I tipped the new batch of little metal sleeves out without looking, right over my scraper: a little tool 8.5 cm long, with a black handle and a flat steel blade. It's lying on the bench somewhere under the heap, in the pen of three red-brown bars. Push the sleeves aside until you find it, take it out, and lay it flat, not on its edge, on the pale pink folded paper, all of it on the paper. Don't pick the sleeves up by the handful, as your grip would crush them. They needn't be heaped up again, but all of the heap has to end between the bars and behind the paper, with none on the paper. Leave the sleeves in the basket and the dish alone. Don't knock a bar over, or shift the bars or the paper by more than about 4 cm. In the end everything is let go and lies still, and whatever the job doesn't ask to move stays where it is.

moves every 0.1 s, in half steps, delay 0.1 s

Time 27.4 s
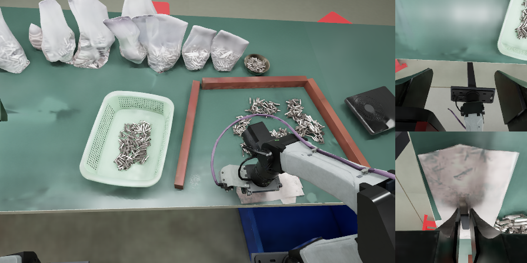C560 R564680311501600498488502599012 L407606315496589545600500508087

hold
hold
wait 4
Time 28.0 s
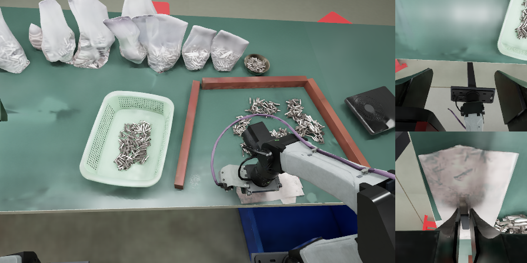C560 R564680311500600498488502599012 L407606315496589545600500508087

R500500502500498500508
R500502502
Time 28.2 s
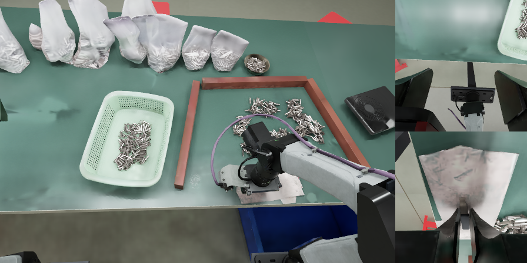C560 R564680311500600498488502599012 L407606315496589545600500508087

R500502502500498500516
R500502502500498500516
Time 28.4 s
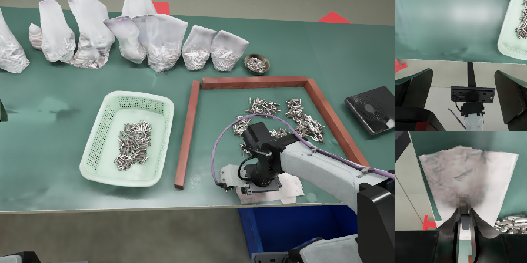C560 R564680311500600498488502599016 L407606315496589545600500508087

R500502502500498500511
hold
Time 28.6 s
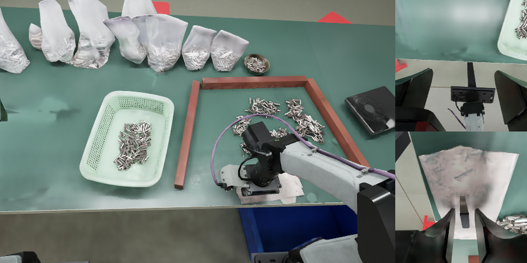C560 R564680311500600498488502599027 L407606315496589545600500508087

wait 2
R500488502
R500474502
R511458509502500500500
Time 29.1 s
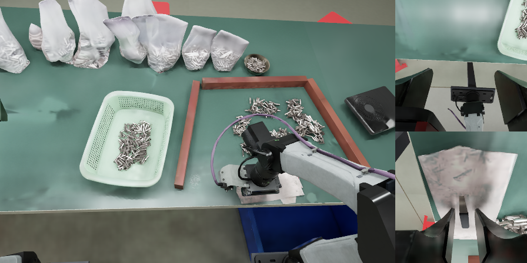C560 R563680312500600499488501599027 L407606315496589545600500508087

R527446512502500500500
R530456502
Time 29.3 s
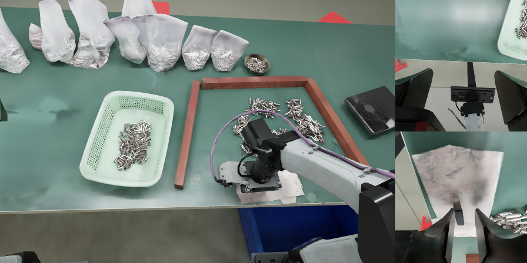C560 R563677314499600500488499599027 L407606315496589545600500508087

R524468494
R515480485
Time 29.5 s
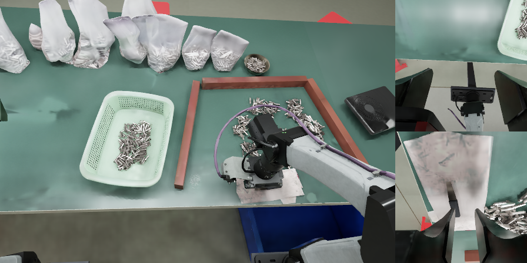C560 R565675315499600502489498599027 L407606315496589545600500508087

R511486485
R511486487
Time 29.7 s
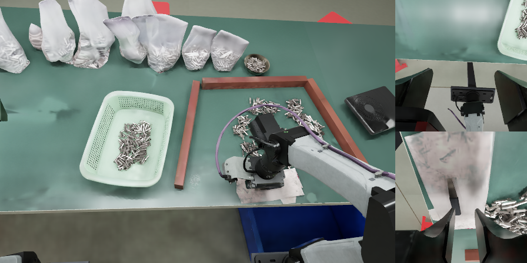C560 R565675315499600501489499599027 L407606315496589545600500508087

R511486489
R509486491
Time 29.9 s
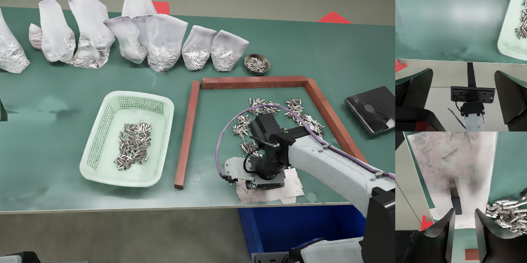C560 R566674314499600500488500599027 L407606315496589545600500508087

R504490494
R504496498
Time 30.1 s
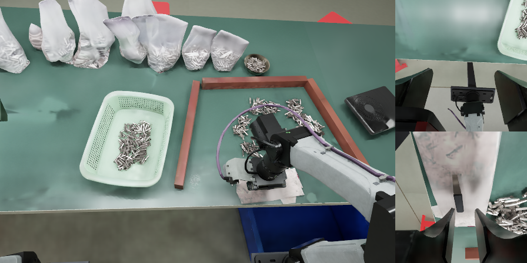C560 R566673313499600500487500599027 L407606315496589545600500508087

R502498500
hold
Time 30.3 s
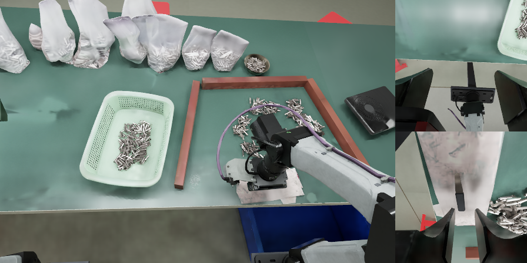C560 R566673313499600499487501599027 L407606315496589545600500508087

hold
hold
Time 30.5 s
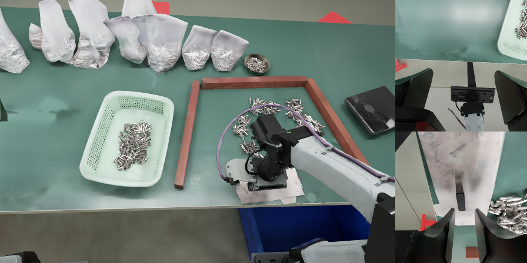C560 R566673313499600499487501599027 L407606315496589545600500508087

hold
R521508513502500500485
R542518525502500500485
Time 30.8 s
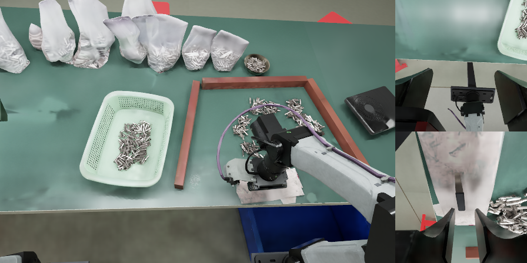C560 R567673313499600499487501599022 L407606315496589545600500508087

R548532535502500500486
R537546543502496500494
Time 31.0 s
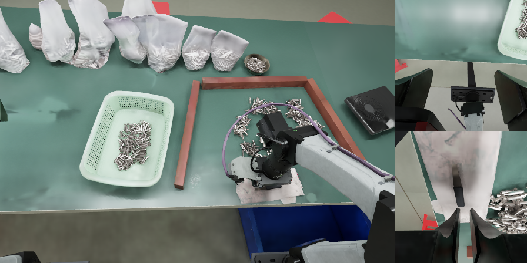C560 R572673315499600500491500600010 L407606315496589545600500508087

R515550545500492500500
R505544546502492500500
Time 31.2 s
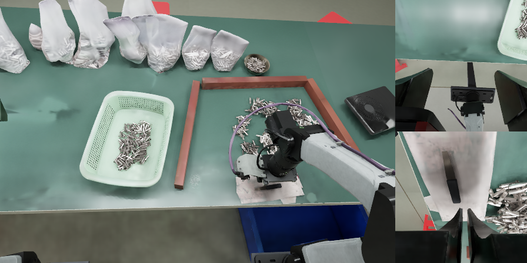C560 R574675316499600499490501600006 L407606315496589545600500508087

R496530558504494500500
R492520568506496502500
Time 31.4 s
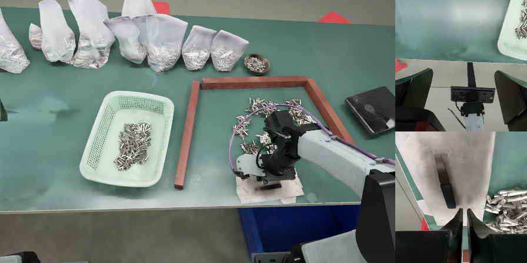C560 R575678319499600498488502599005 L407606315496589545600500508087

R491518574
R491518570
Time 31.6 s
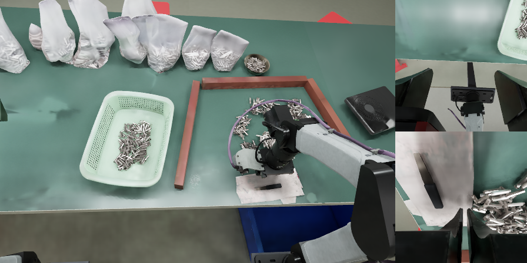C560 R574678325499600499488501599005 L407606315496589545600500508087

R500518532
R508518495
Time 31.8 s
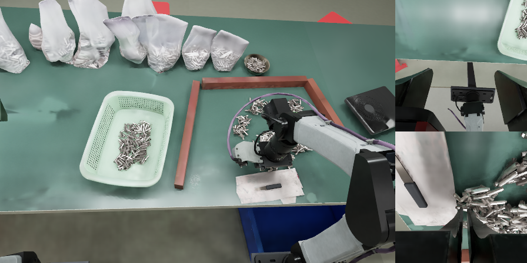C560 R574678329499600500488499599005 L407606315496589545600500508087

R529516458
R546512437
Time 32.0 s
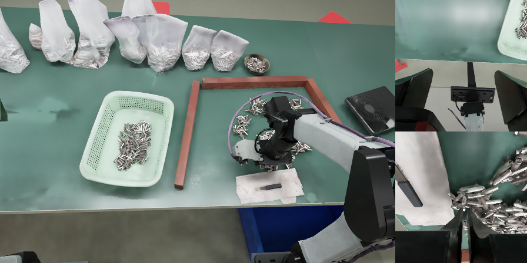C560 R575679327499600499488501599005 L407606315496589545600500508087

R537504454
R544506475
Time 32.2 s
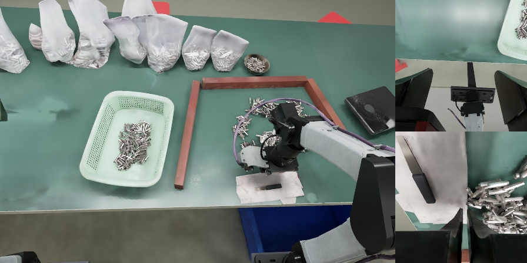C560 R580678322499600499490500599005 L407606315496589545600500508087

R553514487
R546522499
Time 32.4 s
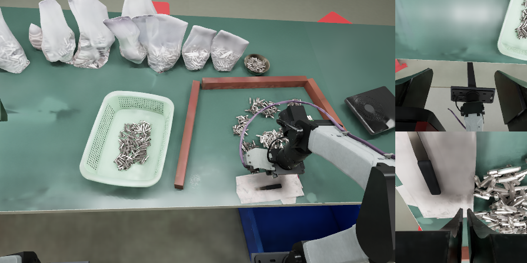C560 R584677322499600500489500599005 L407606315496589545600500508087

R531522516
R507520539502492500500
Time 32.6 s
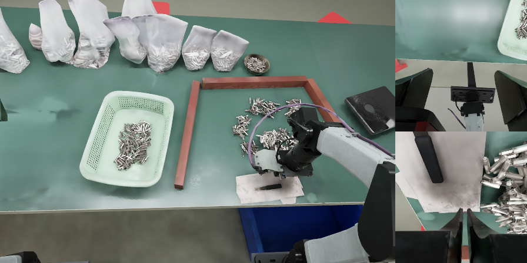C560 R588678321499600499491501600005 L407606315496589545600500508087

R496520556502494500500
R492520568
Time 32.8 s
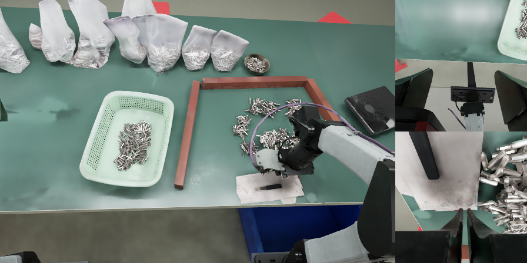C560 R588678325499600499489501599005 L407606315496589545600500508087

R492518568
R491510540
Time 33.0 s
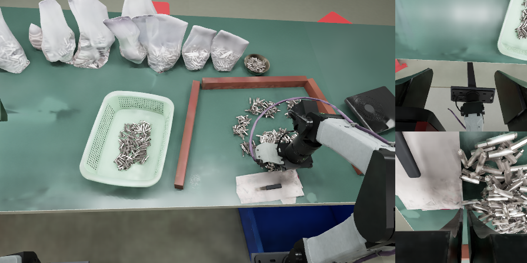C560 R589678331499600501489499599005 L407606315496589545600500508087

R491502509
R491472483495502512510
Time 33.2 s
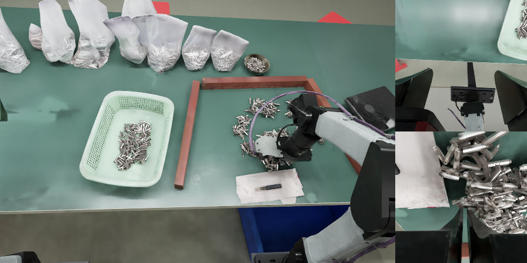C560 R589677333499600502489498599005 L407606315496589545600500508087

R494438476492506524510
R495402478494510538521
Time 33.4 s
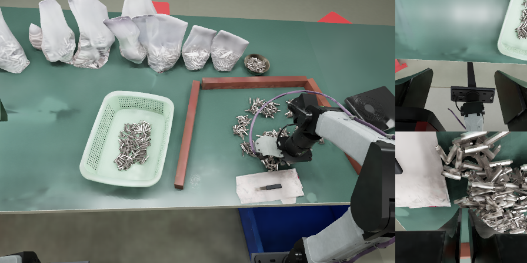C560 R588674332496600500490499599014 L407606315496589545600500508087

R497384482495514546516
R494392476491512551520
